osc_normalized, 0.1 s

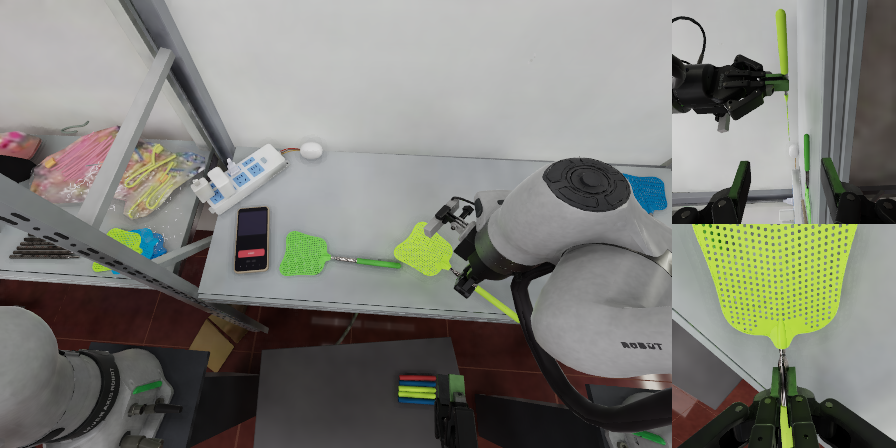R 247 -159 58, 0 0 -100, 79 -62 0, 9. L 65 -115 56, 100 -1 0, 0 0 -100, 64. Camera 62 65 659, 43 6 -90, 8 -100 -3

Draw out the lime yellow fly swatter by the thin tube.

[-0.035, 0.021, -0.003, 0.000, -0.001, -0.117, 1.00, 0.007, 0.002, 0.000, 0.002, -0.001, 0.004, -0.39]
